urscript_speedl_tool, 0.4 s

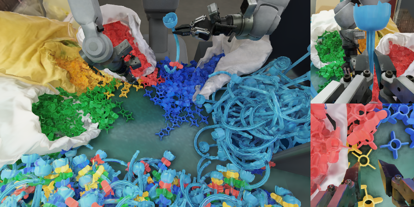R -91 690 462, 32 93 17, 52 -3 -85, 29. L 72 416 493, -99 9 -5, -5 -6 100, 10. Camera 757, 0 89 45, 100 0 0

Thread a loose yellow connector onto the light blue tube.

speedl(in_tool([-0.015, -0.009, 0.025, 0.08, -0.12, -0.09]), a=5) # right
rq_move(169) # right
speedl(in_tool([0.000, 0.000, 0.000, 0.00, 0.00, 0.00]), a=5) # left
rq_move(255) # left
